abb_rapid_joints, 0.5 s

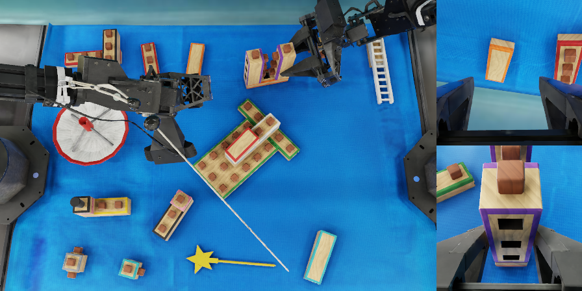R joints -59 21 36 88 56 -140, 240 -125 51, -18 84 -51, 98 21 -2, 31. L joints 11 9 24 33 51 75, 159 91 92, 45 -10 -89, -7 99 -14, 55. Camera -174 -5 791, 30 2 -95, 2 -100 -2
T_ROB_R: MoveAbsJ [-59.3,21.0,36.4,87.8,55.7,-140.4], vmax, fine, tool0;
T_ROB_R: g_MoveTo 31.1;
T_ROB_L: MoveAbsJ [10.6,8.7,24.3,33.3,50.8,74.6], vmax, fine, tool0;
T_ROB_L: g_MoveTo 54.7;

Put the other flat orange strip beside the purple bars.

T_ROB_R: g_MoveTo 0.0;
T_ROB_L: MoveAbsJ [17.1,14.7,18.6,36.4,49.3,88.8], vmax, fine, tool0;
T_ROB_L: g_MoveTo 55.3;
